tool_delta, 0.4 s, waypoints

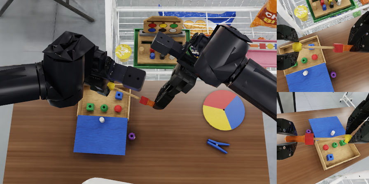R 54 926 259, -48 81 -33, 25 49 83, 16. L -84 902 309, 11 99 8, -36 12 -93, 23. Camera 1070, 0 95 31, 100 0 0

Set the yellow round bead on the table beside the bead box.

R490491501500500500484 L512500503500500500477
